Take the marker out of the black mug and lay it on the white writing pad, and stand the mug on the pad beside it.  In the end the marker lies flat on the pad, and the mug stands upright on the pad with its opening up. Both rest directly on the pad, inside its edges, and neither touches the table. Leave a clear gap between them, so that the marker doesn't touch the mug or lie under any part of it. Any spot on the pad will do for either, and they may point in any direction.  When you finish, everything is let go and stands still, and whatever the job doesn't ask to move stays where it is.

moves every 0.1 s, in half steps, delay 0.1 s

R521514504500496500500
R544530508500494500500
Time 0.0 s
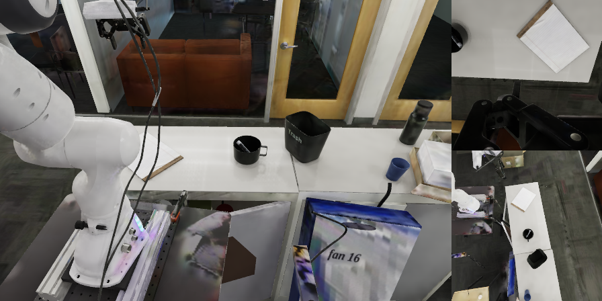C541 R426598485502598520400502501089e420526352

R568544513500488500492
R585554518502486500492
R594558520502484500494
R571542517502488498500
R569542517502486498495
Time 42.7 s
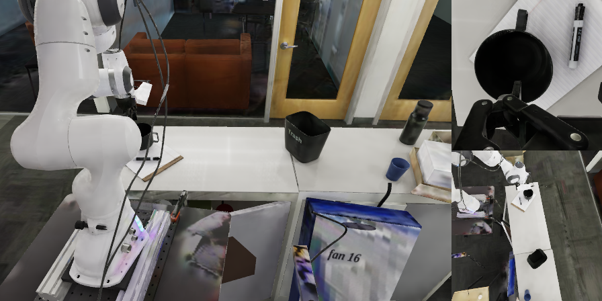C541 R400698517500600504499504400088e415550435

hold
hold
hold
hold
hold
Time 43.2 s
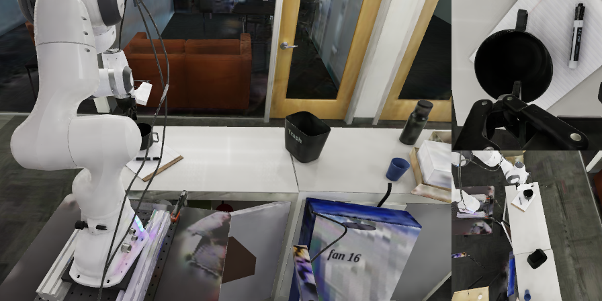C541 R400698517500600504499504400088e415550435

done
